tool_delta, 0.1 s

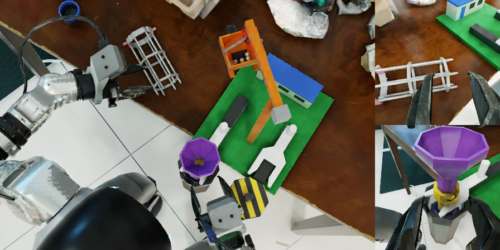R 37 899 100, -34 28 90, 94 1 35, 48. L -87 889 309, 89 37 26, 30 -5 -95, 37. Camera 987, 0 97 24, 100 0 0

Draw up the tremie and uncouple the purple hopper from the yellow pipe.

R500500500500500500499 L500560546463500517499
